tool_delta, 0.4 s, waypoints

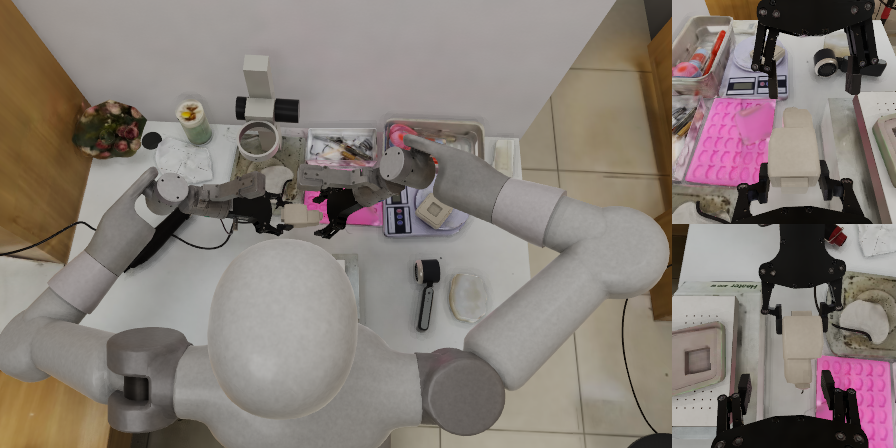R -16 1033 394, -60 80 -4, -6 0 100, 66. L -95 1080 411, 84 54 5, 6 0 -100, 45. Camera 1261, 1 94 34, 100 -1 0

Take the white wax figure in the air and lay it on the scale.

R497526498500507501501 L500500500500500500455
